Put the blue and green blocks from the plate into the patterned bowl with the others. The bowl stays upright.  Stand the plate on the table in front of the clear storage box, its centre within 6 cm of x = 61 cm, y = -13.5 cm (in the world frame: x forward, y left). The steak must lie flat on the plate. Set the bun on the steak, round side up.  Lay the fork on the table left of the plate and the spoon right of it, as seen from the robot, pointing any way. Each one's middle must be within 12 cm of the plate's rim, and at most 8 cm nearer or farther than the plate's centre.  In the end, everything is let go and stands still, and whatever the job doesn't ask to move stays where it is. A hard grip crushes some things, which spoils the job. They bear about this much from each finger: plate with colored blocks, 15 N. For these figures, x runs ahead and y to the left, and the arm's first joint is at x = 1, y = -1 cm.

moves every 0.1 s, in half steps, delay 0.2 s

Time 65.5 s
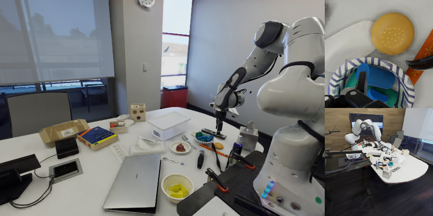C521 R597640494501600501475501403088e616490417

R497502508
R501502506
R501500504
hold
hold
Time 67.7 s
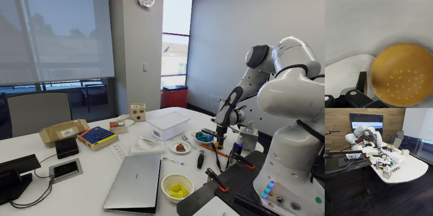C521 R603667493501600502476502403088e616510426

R501502506506500499500
R499504504506502499460
R500504502504502499460
R498502500502502498460
R498500500500500500460
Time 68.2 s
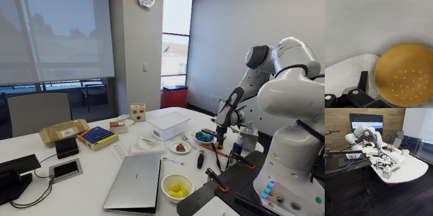C521 R603667494501600505476505403080e616511426

R498500498500500500460
R498500498500500500460
R498500498500500500460
hold
hold
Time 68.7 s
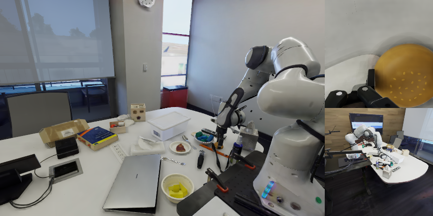C521 R603667494501600505476506403071e616510426

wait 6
R502472496
R507444493
R501394492
R496348487498502500490
R443354472496508501490
R395376454492512501490
R350420440488518500490
R325454435486520500490
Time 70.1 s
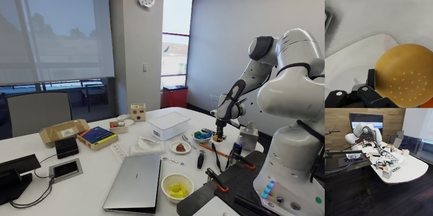C521 R599652498501600509475509404071e614501423

R318474438486522500490
R324480445488524500490
R335484452488526498490
R342486457490526499490
R357508467490522497490
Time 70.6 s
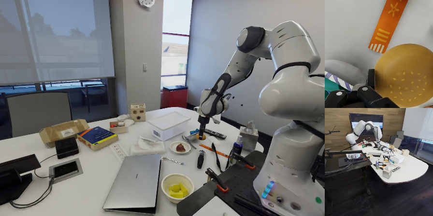C521 R564647489499600505463505407071e598494422

R366532475490520497490e403534504
R403558485492516497490e418554512
R434578494492514497490
R467576502494510497490
R487568508494506499490
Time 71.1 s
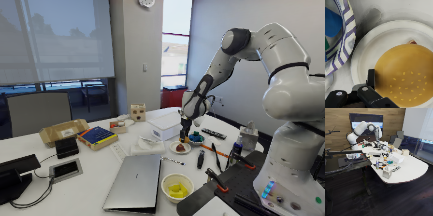C521 R536651482500600503453502412071e581497422

R494552513496504499490
R494538513
R493526511
R489518509
R491510507
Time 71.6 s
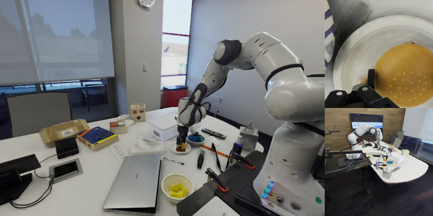C521 R534662482501600501451501413071e576507424

R493504507
R495500505
R497498506
R498498504498504502517
R498498504498504502517
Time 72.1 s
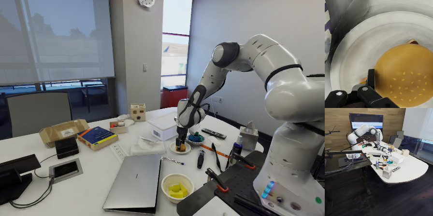C521 R533664482501600501452502413071e575509425

R498500502498502502517
R498500500498500502510
hold
hold
hold
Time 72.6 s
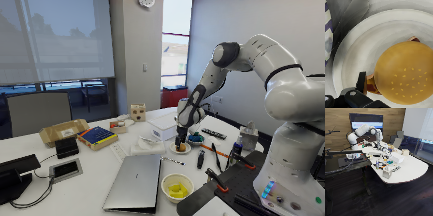C521 R533664483500600501449501414088e575509425

hold
hold
hold
hold
hold
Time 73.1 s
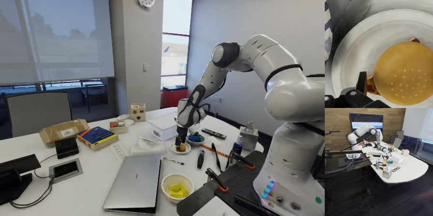C521 R532664483500600501450501413088e575509425

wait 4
R502474500
R502448500
R504400501
R508356499500498498500
R531330506497480490500
R555320511496460481500
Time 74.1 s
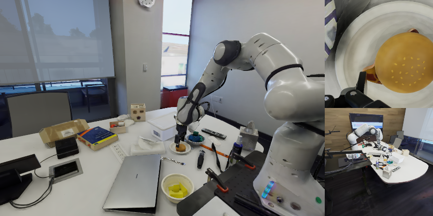C521 R531658485499600500450500413088e576506424

R589346530495444475500
R613378547495432473500
R629414563496430471500
R633438578496430471500
R610458573499446478500
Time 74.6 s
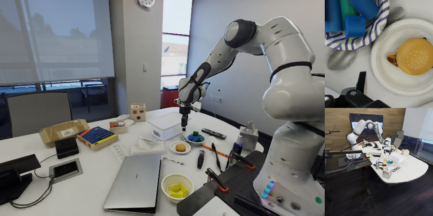C521 R541631492510599499477501403088e583490418

R585468561500460484500
R549480539502476488500
R525490521503486492500
R511496511503492492500
R505498507503494494500
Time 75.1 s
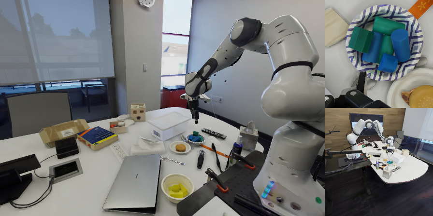C521 R558624503519598500505499400088e588488418

R505498507503496494500
R505498509505496495500
R505500509505498495500
R503500506
hold
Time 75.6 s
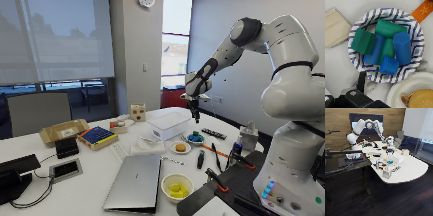C521 R559623504521598501508499400088e588488418

hold
hold
hold
hold
hold
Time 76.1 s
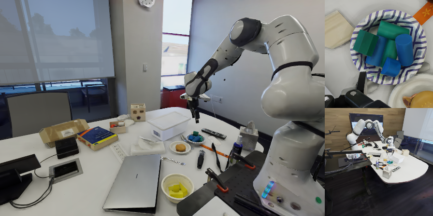C521 R559623504522598502508500400088e588488418

hold
hold
hold
hold
hold
